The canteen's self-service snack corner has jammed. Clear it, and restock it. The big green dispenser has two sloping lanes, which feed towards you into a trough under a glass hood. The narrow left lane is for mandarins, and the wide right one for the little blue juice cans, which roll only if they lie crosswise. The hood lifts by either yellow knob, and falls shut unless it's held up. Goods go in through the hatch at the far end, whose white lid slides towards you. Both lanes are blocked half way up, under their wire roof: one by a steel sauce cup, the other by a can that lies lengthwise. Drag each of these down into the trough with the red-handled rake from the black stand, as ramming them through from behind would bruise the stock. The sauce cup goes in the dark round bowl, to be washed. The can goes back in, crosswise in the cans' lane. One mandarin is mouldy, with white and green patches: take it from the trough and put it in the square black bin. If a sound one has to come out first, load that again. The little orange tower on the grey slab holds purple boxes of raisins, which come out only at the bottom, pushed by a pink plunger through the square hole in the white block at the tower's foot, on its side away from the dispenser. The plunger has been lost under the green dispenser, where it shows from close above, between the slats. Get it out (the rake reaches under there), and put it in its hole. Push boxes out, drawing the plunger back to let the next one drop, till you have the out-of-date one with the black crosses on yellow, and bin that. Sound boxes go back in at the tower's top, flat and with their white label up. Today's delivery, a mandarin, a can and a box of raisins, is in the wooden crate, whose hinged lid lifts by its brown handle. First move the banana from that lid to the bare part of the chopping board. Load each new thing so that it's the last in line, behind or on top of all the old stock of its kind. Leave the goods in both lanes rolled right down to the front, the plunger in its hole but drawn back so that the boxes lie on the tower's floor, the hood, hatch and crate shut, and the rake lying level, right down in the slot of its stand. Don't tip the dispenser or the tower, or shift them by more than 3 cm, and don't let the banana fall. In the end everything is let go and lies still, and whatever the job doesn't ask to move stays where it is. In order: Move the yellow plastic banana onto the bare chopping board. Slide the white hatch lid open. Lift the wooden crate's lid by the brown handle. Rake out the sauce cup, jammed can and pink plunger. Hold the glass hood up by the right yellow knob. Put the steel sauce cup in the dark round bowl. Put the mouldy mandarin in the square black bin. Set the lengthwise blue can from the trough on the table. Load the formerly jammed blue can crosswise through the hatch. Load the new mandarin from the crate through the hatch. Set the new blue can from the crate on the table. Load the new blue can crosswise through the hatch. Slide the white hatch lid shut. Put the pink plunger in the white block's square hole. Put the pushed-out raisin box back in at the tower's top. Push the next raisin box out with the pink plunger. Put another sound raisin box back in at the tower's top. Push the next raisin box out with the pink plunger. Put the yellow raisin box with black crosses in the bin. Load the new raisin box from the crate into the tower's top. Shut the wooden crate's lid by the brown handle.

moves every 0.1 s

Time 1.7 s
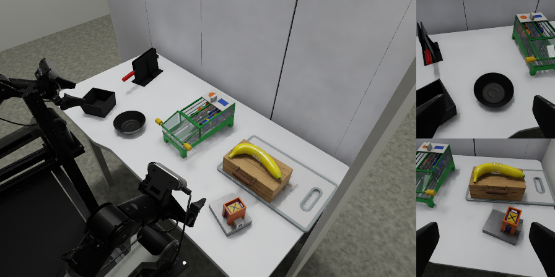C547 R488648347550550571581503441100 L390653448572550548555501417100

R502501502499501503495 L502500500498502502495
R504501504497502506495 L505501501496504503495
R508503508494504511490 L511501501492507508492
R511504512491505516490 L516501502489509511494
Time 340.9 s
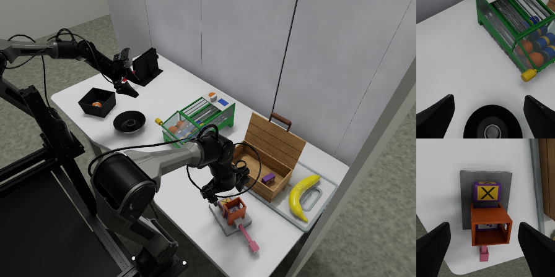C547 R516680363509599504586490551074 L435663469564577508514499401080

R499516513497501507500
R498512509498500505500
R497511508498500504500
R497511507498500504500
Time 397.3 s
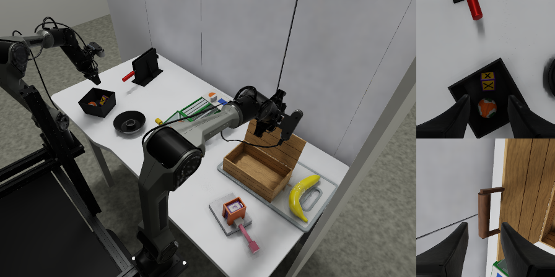C547 R555648415549567556456574450035 L385673496521596518567499426043

R508510510
R512518514
R514521516
R513521516
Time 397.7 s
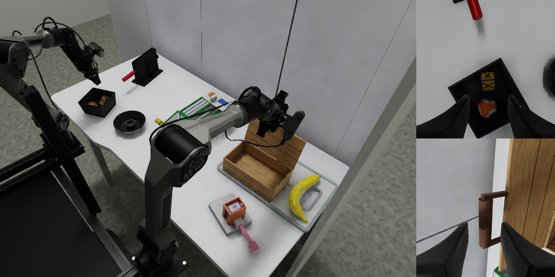C547 R558652418549567555456574450035 L385673496521596518567499426043

R510515512
R508511510
R505508506
R504505505
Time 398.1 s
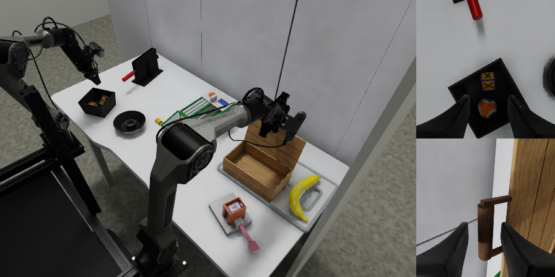C547 R560655420549567555456574450035 L385673496521596518567499426043

R502504503501500500495
R502504503501500500495
R502505503500500500495
R502505502500500500495
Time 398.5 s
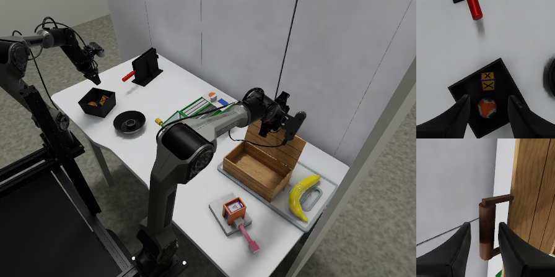C547 R560654420549567556455574450030 L385673496521596518567499426043

R502505502500500500495
R502505502500500500495
R502505501500500500495
R502505502500500500495
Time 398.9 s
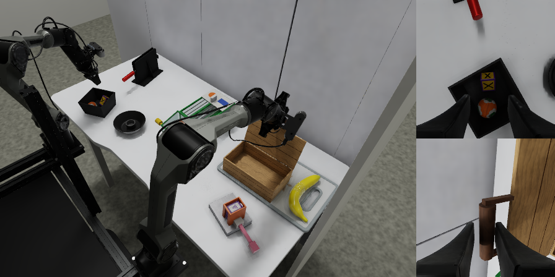C547 R560654421549567556456574450021 L385673496521596518567499426043

R502504501
R502504501
R502504501
R502504501
R502504501
R498502496499501501500
R493502491498501502500
R483502480496501504500
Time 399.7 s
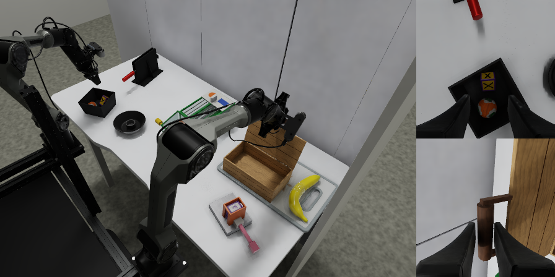C547 R559655420549567556455574450020 L385673496521596518567499426043

R474502470494500505500
R477502473494500505500
R475508471493500506500
R473513468492501507500
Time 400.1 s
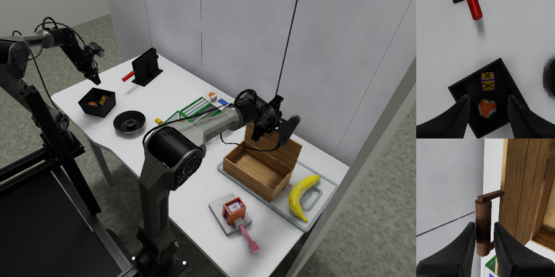C547 R553653414546570554453571448020 L385673496521596518567499426043

R475514470492501507500
R474520469491501507500
R473524467491500508500
R477522471492500507500
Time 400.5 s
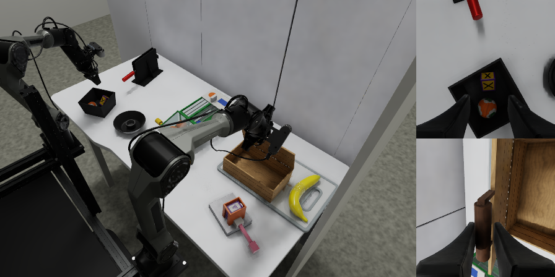C547 R544657404542577548449564442020 L385673496521596518567499426043

R477524472492500507500
R476527472492501507500
R480524475494501506500
R481528476493501506500
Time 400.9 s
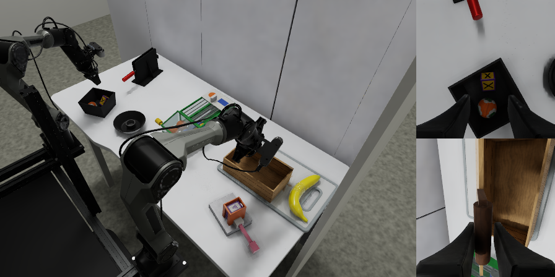C547 R538665397536583543445556438020 L385673496521596518567499426043

R482532476493501506500
R485528480494500505500
R487531482494500504500
R488534483494500504500
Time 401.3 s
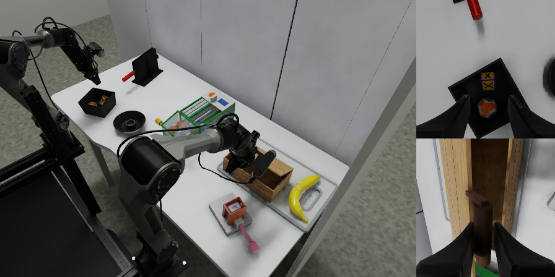C547 R532674392531587537442549435020 L385673496521596518567499426043

R491528487495501504500
R493529489495501504500
R495531490495500504500
R496533491495500504500
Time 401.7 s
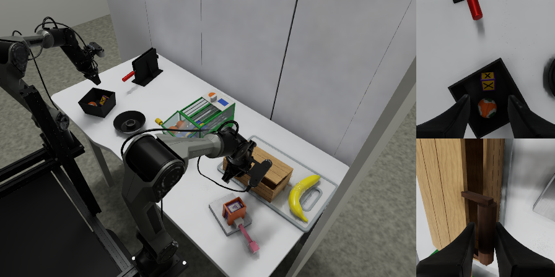C547 R530682389528590534441544432020 L385673496521596518567499426043

R497531492495500504500
R497524494496501503500
R498518495497501503500
R499512496498501502500
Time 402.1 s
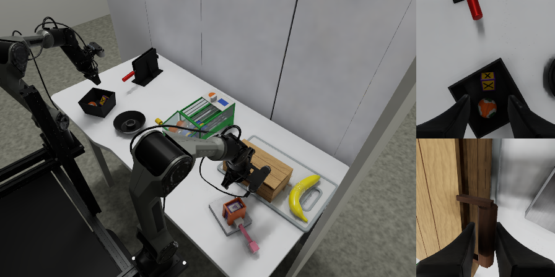C547 R530688388525592530440539431020 L385673496521596518567499426043

R499508497
R499506497499501501516
R499505497499501501516
R499505496499501501509
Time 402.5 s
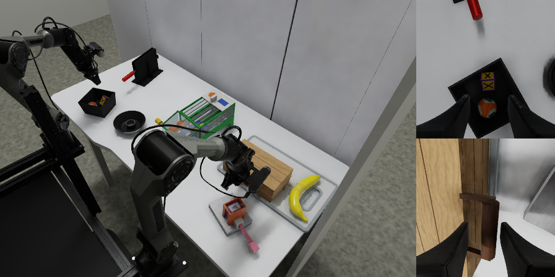C547 R529689388525592530439539431034 L385673496521596518567499426043

R499504497
R500504498
R500503498
R499498496
R497493495
R494484491
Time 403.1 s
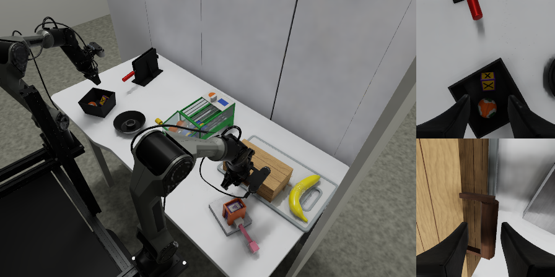C547 R529688387525592530439539431035 L385673496521596518567499426043

R491474488
R492475488
R493480489
R496489492
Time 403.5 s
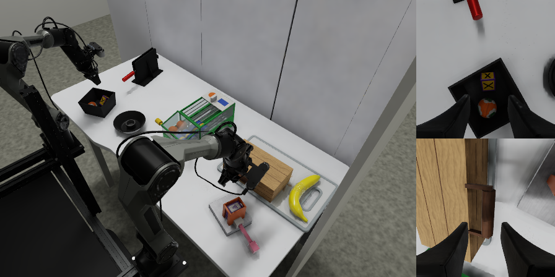C547 R527681385525592531439539431035 L385673496521596518567499426043

R498495494
R499498495
R500499495
R500499496
R500499496
R500499496
R500499495
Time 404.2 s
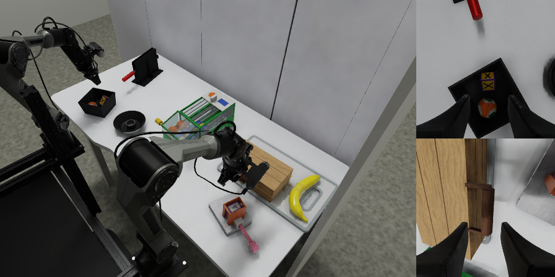C547 R527680385524592530439539431035 L385673496521596518567499426043

R499500495
R500500496
R500500497
R500500497
R500500497
R500500497
R500500497
R500500498
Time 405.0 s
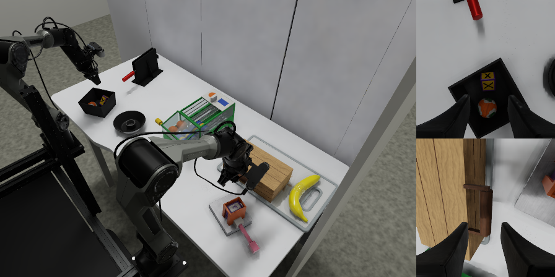C547 R527680384524592530439538431035 L385673496521596518567499426043

hold
hold
hold
hold
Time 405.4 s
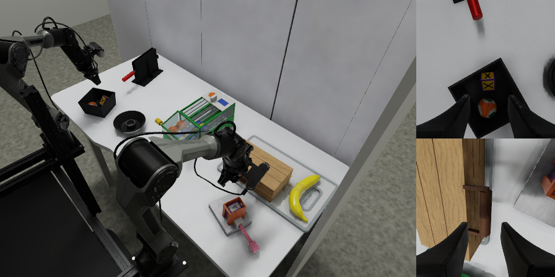C547 R527680384524592529439538431035 L385673496521596518567499426043

hold
hold
hold
hold
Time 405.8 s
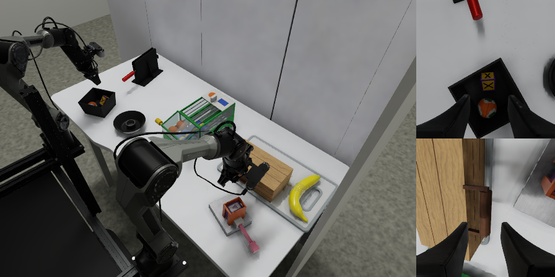C547 R527680384524592529439538431035 L385673496521596518567499426043

hold
hold
hold
hold
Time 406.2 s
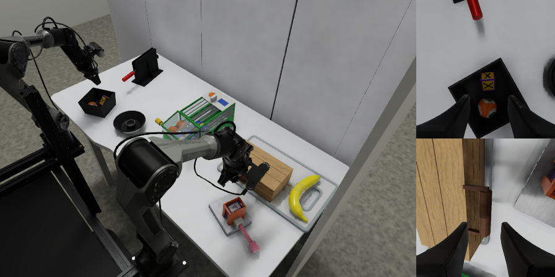C547 R527680384524592529439538431035 L385673496521596518567499426043

done
